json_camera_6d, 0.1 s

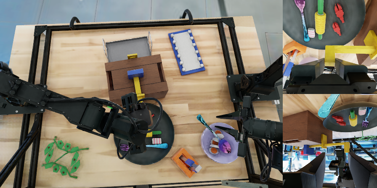R 259 94 566, -84 -8 54, -26 93 -26, 29. L 10 100 593, 56 13 82, -18 -95 27, 21. Camera 748, 0 -27 -96
{"right": {"position": [0.259, 0.094, 0.566], "rotation": [0.481, 0.363, 0.798, -0.260, 0.928, -0.265], "gripper": 0.029}, "left": {"position": [0.010, 0.100, 0.593], "rotation": [-0.806, 0.298, 0.511, -0.177, -0.946, 0.272], "gripper": 0.021}}

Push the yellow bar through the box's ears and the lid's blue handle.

{"right": {"position": [0.259, 0.094, 0.566], "rotation": [0.480, 0.362, 0.799, -0.260, 0.929, -0.264], "gripper": 0.030}, "left": {"position": [0.005, 0.070, 0.602], "rotation": [-0.807, 0.295, 0.512, -0.174, -0.947, 0.270], "gripper": 0.000}}
